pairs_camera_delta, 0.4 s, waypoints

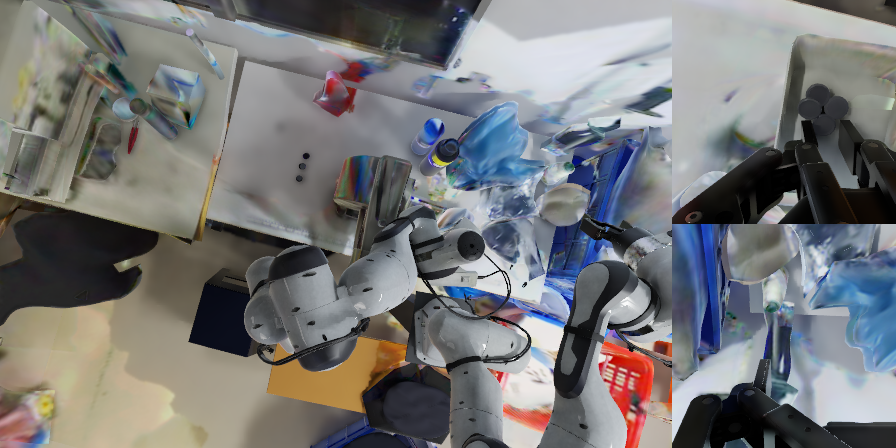R 637 -8 958, 8 -42 91, -98 -18 0, 88. L 306 75 1252, -1 8 100, -100 -1 -1, 23. Camera 1326, 0 -8 -100

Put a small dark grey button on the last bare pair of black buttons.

R: position x=+0 y=+0 z=+0 | L: position x=+1 y=+0 z=-3 grip=-22
